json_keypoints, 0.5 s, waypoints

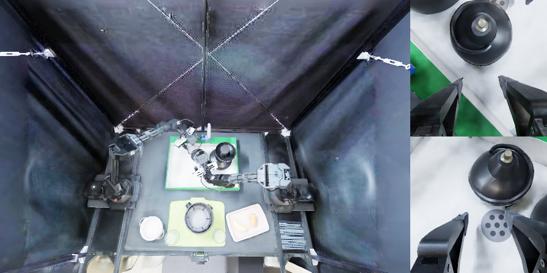R 165 18 56, 61 37 -70, 50 -86 -2, 45. L 278 80 72, -28 -35 -89, -77 63 -1, 44. Camera -172 7 1141, 44 -2 -90, 1 -100 3
{"right": {"points": [91.7, -26.2, 140.5, 148.4, 46.4, 57.0, 181.2, -9.7, 55.8]}, "left": {"points": [311.2, 122.4, 179.5, 253.0, 100.4, 71.9, 302.7, 59.6, 72.6]}}

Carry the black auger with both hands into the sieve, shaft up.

{"right": {"points": [97.8, -31.2, 139.0, 155.1, 40.7, 55.5, 187.2, -14.5, 54.4]}, "left": {"points": [307.5, 118.6, 172.8, 248.5, 96.6, 65.7, 298.0, 55.5, 66.2]}}
